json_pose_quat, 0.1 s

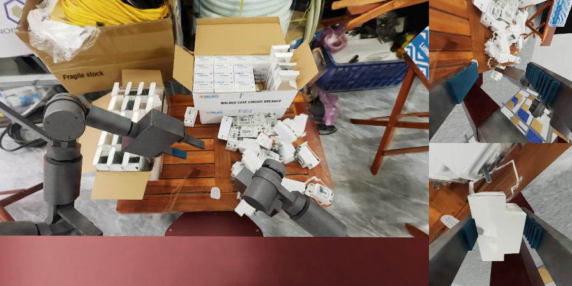R 208 -127 70, -2 0 -100, -65 -76 1, 49. L 312 66 264, 6 -70 -71, 7 -71 70, 68. Base. Head 0 62. Camera 60 0 782, 47 0 -88, 0 -100 0
{"right": {"position": [0.208, -0.127, 0.070], "rotation": [0.003, 0.937, -0.348, -0.012], "gripper": 0.049}, "left": {"position": [0.312, 0.066, 0.264], "rotation": [0.380, 0.924, 0.044, 0.013], "gripper": 0.068}, "base": [0.000, 0.000, 0.000], "head": [0.000, 1.080]}

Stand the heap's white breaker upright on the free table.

{"right": {"position": [0.218, -0.114, 0.104], "rotation": [0.000, 0.910, -0.412, -0.038], "gripper": 0.006}, "left": {"rotation": [0.380, 0.924, 0.043, 0.012], "gripper": 0.066}}
